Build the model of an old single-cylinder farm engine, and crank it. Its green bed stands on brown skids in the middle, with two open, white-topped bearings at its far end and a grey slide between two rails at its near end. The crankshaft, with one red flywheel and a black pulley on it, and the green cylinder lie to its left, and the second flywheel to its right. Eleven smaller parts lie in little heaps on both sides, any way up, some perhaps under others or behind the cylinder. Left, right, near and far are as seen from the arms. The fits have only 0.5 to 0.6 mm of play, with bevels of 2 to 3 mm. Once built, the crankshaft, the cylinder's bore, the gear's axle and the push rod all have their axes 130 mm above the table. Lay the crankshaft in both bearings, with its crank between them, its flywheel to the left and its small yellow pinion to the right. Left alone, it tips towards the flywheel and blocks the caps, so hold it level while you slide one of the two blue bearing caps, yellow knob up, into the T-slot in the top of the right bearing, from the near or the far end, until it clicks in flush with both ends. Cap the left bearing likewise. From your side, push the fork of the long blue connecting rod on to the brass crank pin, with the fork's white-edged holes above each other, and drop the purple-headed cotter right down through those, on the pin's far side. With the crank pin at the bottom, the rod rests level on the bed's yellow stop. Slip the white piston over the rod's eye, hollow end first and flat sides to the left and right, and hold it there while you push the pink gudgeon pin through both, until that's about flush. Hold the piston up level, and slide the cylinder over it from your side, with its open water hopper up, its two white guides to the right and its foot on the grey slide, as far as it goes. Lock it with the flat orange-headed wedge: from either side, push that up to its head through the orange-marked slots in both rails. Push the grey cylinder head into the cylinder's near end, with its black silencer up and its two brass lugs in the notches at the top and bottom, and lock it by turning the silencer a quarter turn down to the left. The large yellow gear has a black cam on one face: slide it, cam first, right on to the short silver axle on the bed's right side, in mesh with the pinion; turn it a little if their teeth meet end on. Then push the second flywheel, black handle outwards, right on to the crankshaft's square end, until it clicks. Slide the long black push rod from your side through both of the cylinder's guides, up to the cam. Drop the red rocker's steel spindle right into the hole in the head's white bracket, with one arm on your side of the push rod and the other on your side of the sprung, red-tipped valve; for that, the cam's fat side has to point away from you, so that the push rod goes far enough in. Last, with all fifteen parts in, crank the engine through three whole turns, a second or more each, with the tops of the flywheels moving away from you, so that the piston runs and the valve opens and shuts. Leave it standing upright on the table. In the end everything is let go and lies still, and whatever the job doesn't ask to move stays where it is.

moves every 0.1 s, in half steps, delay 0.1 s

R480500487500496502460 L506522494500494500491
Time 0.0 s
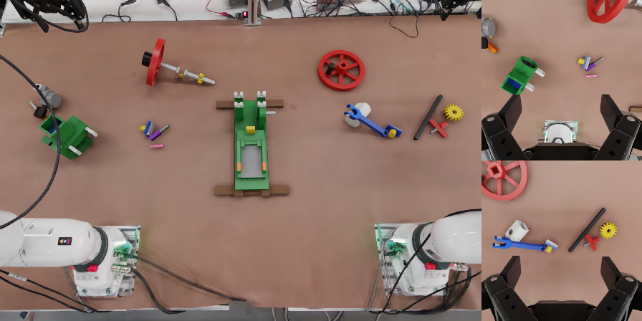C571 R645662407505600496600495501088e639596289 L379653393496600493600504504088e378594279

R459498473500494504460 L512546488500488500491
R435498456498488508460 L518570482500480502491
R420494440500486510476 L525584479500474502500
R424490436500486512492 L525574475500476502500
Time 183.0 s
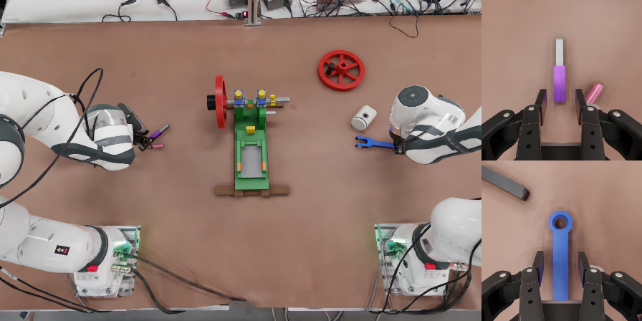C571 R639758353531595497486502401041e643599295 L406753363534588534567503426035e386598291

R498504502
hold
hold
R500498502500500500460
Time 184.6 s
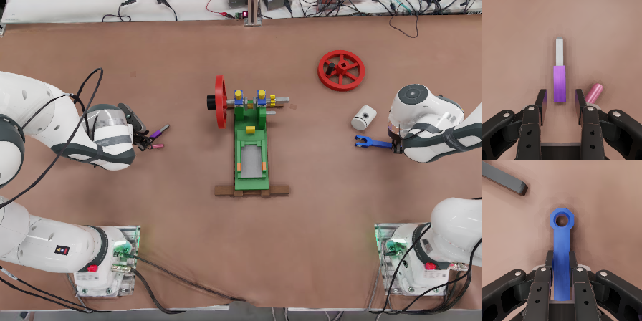C571 R637757354527596496484500401018e641598293 L406753363534588534567503426035e386598291

R498410482500500496490
R481402451496504496490
R466400427494508498490
R454408419494510498490
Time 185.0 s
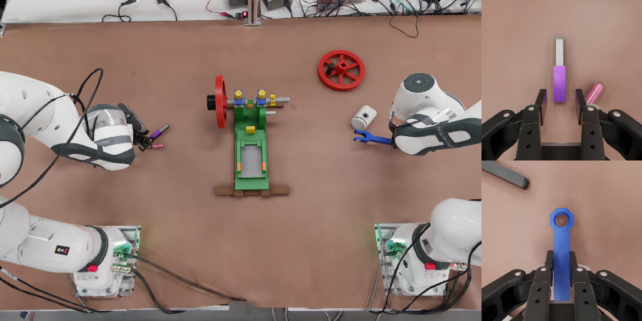C571 R631748351524597491479496402018e636595283 L406753363534588534567503426035e386598291

R452416421494512498490
R454426425492512500490
R473448445494508502490
R469454449492510506490
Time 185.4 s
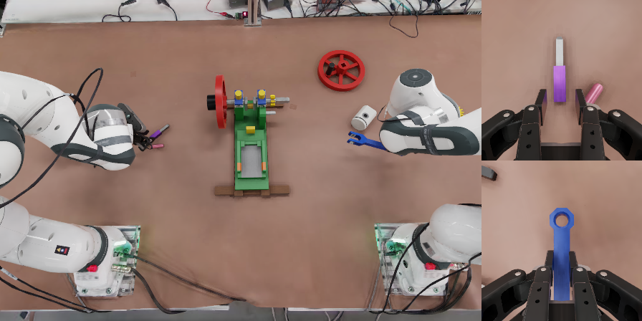C571 R621738342522596486472492404018e628593269 L406753363534588534567503426035e386598291

R461456449488514510490
R449454445484518512490
R437448450482520514490
R427444454480520517490
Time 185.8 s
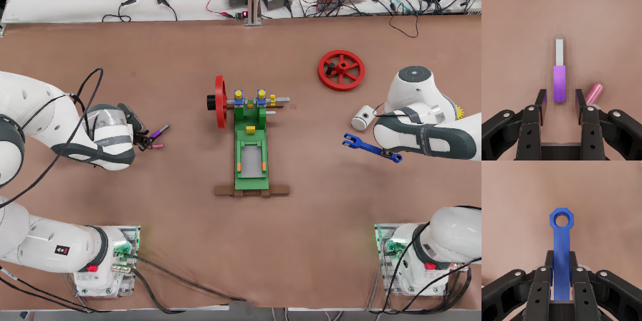C571 R614734335516596477463484409018e627593263 L406753363534588534567503426035e386598291

R433448462482520516490
R429448464482522518490
R425450464479526519490
R433454468482524518490
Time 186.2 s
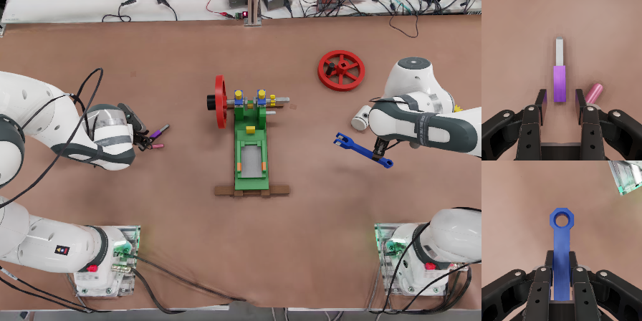C571 R603728330505594466455471415018e627593262 L406753363534588534567503426035e386598291

R427454470480524517490
R419456470475526519490
R427462474477522519490
R419462478475522521490
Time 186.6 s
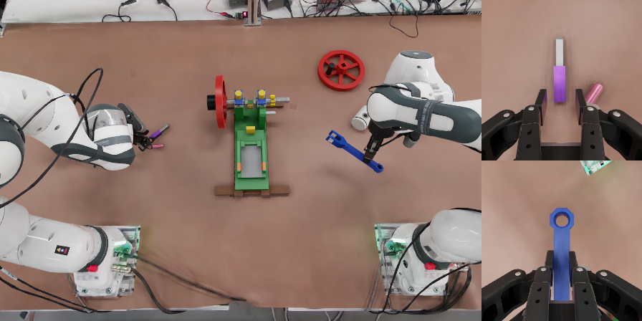C571 R593723326493590457449460424018e628593262 L406753363534588534567503426035e386598291

R411464480473524523490
R416468482473522521490
R410468486471522523490
R404466487471524525490
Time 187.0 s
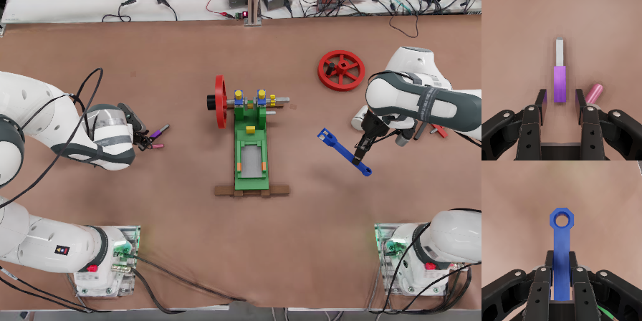C571 R582719323481584450445448434018e628593265 L406753363534588534567503426035e386598291

R412468490473522523490
R408466492471522523490
R402464493471522525490
R412466494473520523490
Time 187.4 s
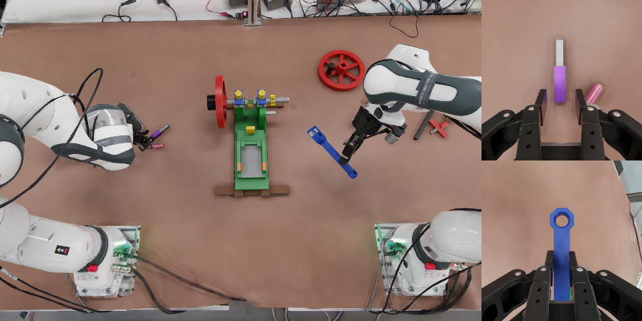C571 R570715322466576444445436447018e629593271 L406753363534588534567503426035e386598291

R408466498471522525490
R404464499469524527490
R418468502473520525490
R414466504471520527490
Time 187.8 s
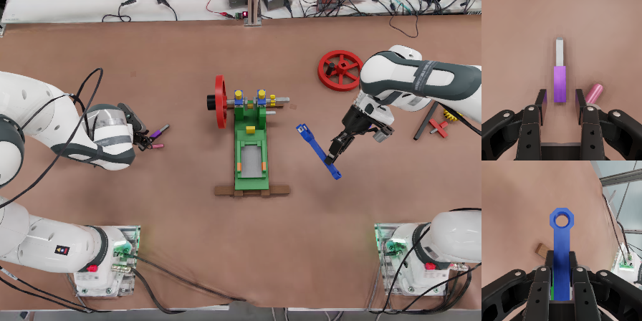C571 R557712321451563440448424462018e629594278 L406753363534588534567503426035e386598291

R406464507469524529490
R424468506475518525490
R422470510473520527490
R414466512471524529490
